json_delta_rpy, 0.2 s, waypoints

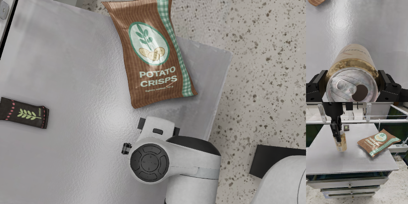R 536 75 140, 0 0 -100, -100 -3 0, 63. Camera 547 23 1289, 2 -6 -100, -95 -30 0

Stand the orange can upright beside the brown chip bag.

{"arm": {"position": {"x": 10.1, "y": -2.6, "z": 0.7}}}
